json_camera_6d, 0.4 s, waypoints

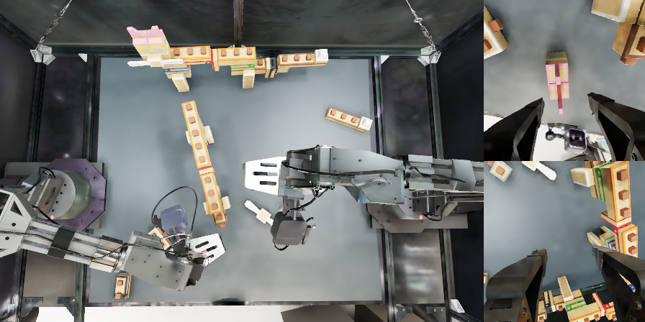R 53 33 597, -24 13 96, -97 -6 -24, 48. L -106 226 718, 0 11 99, 92 -39 5, 48. Camera 850, 2 -11 -99
{"right": {"position": [0.053, 0.033, 0.597], "rotation": [-0.030, 0.990, -0.139, -0.970, -0.063, -0.236], "gripper": 0.048}, "left": {"position": [-0.106, 0.226, 0.718], "rotation": [-0.397, -0.912, 0.103, 0.918, -0.394, 0.046], "gripper": 0.048}}

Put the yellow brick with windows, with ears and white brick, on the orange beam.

{"right": {"position": [0.053, 0.033, 0.597], "rotation": [-0.030, 0.990, -0.139, -0.969, -0.063, -0.237], "gripper": 0.049}, "left": {"position": [-0.107, 0.244, 0.762], "rotation": [-0.406, -0.908, 0.103, 0.914, -0.400, 0.068], "gripper": 0.050}}
